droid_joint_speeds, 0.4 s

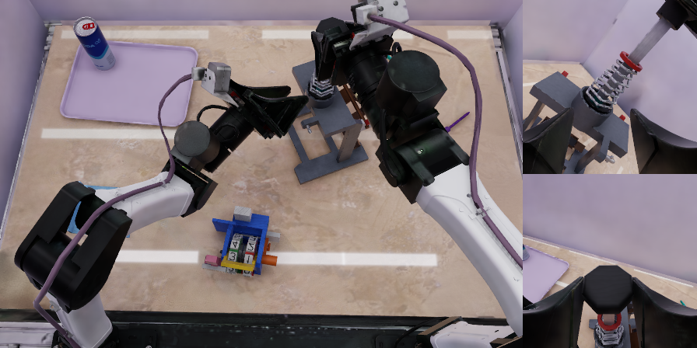R joints 28 85 77 9 5 -1, 447 -96 369, 93 37 1, 37 -93 0, 46. L joints -34 110 57 67 11 -40, 420 -38 236, 70 -68 23, -65 -46 60, 57. Camera 1 -10 907, 37 3 -93, 2 -100 -2

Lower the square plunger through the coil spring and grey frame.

[0.01, -0.01, -0.15, 0.19, -0.01, -0.02, 0.50, 0.00, 0.00, 0.00, 0.00, 0.00, 0.00, 0.33]
